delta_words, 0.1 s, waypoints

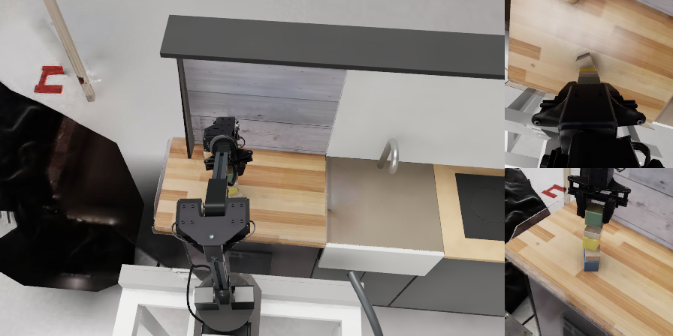R -46 875 518, 0 100 -1, 97 0 23, 30. Camera 995, 0 86 51, 100 0 0

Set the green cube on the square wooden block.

R down 10 tipaway 0 close 12
